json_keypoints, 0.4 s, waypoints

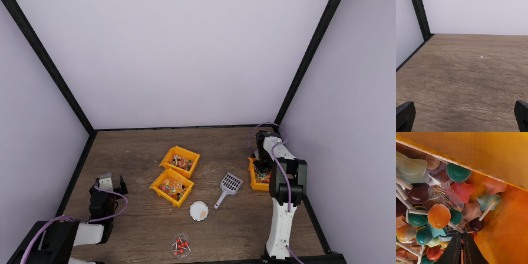R 400 -415 32, -15 -29 -95, 31 -92 23, 1. L 361 331 97, 95 21 -23, 20 -98 -5, 87. Camera -55 -30 873, 66 -5 -75, -5 -100 1
{"right": {"points": [417.3, -380.9, 145.4, 396.4, -405.4, 29.3, 403.0, -425.2, 34.3]}, "left": {"points": [246.7, 305.8, 125.3, 371.6, 278.0, 94.8, 350.1, 383.0, 100.1]}}

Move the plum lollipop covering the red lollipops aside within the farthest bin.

{"right": {"points": [418.0, -369.1, 205.2, 402.0, -396.3, 89.0, 408.0, -414.6, 94.1]}, "left": {"points": [246.8, 305.9, 125.3, 371.6, 278.1, 94.8, 350.0, 383.4, 100.1]}}
